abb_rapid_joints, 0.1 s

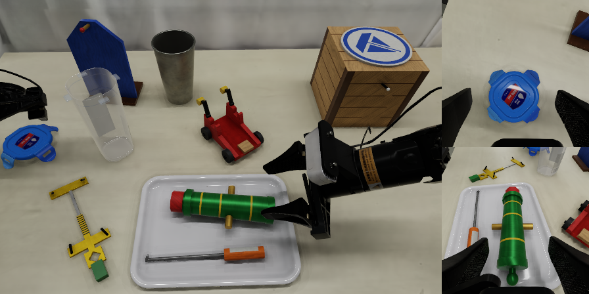R joints 9 104 -37 -92 -51 30, 264 -75 79, 11 81 -58, 99 -11 3, 72. L joints 9 104 -58 7 22 -11, 402 382 85, 44 14 -89, 27 -96 -2, 99. Camera 20 10 484, 63 -1 -78, 1 -100 2
T_ROB_R: MoveAbsJ [9.0,104.4,-36.9,-91.6,-51.2,30.3], vmax, fine, tool0;
T_ROB_R: g_MoveTo 71.8;
T_ROB_L: MoveAbsJ [9.0,104.5,-57.9,7.2,21.7,-11.4], vmax, fine, tool0;
T_ROB_L: g_MoveTo 98.9;

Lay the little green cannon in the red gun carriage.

T_ROB_R: MoveAbsJ [8.7,105.6,-36.7,-92.4,-53.3,30.8], vmax, fine, tool0;
T_ROB_R: g_MoveTo 71.5;
T_ROB_L: g_MoveTo 99.4;
